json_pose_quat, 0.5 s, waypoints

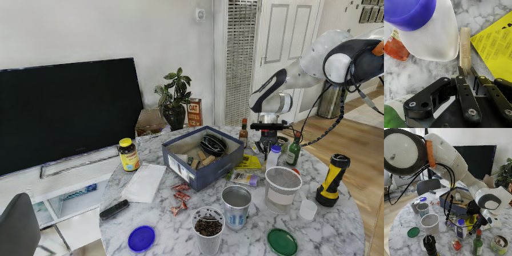R 550 -228 24, -29 38 -88, 95 19 -23, 15. Camera 229 528 591, 68 -58 -45, -66 -75 -5
{"arm": {"position": [0.550, -0.228, 0.024], "rotation": [0.240, -0.634, -0.733, -0.051], "gripper": 0.015}}

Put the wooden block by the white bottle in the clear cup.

{"arm": {"position": [0.546, -0.227, 0.024], "rotation": [0.238, -0.633, -0.735, -0.052], "gripper": 0.000}}
